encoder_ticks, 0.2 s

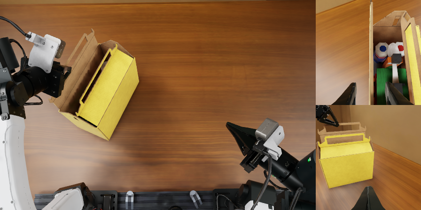R joints -16 22 46 -41 -59 -18, 163 -141 338, 69 70 -17, 71 -70 2, 0. L joints 15 75 81 -59 24 30, 332 263 298, 64 -27 -72, -41 -91 -2, 32. Camera 28 21 917, 31 0 -95, -1 -100 0
1866,2303,2567,1583,1373,1848,0,2216,2904,2974,1379,2316,2392,32

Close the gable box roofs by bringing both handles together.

1866,2303,2567,1583,1373,1848,0,2209,2894,2948,1388,2307,2382,0
